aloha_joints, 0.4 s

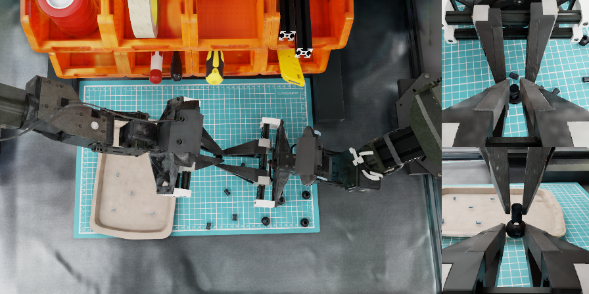R joints 21 32 51 29 -83 -4, -62 -34 72, 12 99 -2, 99 -12 1, 14. L joints -7 11 33 -10 -7 10, -61 -24 102, -10 -80 -59, -99 12 0, 6. Camera -176 -5 800, 18 -4 -98, -3 -100 3
[-0.128, 0.194, 0.569, -0.173, -0.115, 0.170, 0.10, 0.370, 0.563, 0.897, 0.504, -1.445, -0.069, 0.24]

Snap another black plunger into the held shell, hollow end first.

[-0.129, 0.201, 0.578, -0.152, -0.130, 0.148, 0.00, 0.370, 0.563, 0.897, 0.504, -1.445, -0.069, 0.00]
